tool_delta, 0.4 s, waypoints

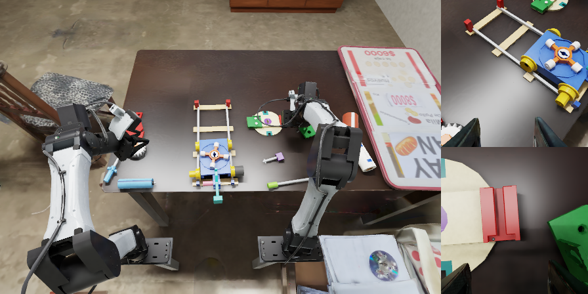R 303 772 582, 2 90 44, 100 -3 2, 57. L -235 596 385, 55 62 56, 71 0 -70, 41. Camera 843, 1 86 51, 100 -2 0

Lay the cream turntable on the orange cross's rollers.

R519494498505507498501 L500500500500500500501
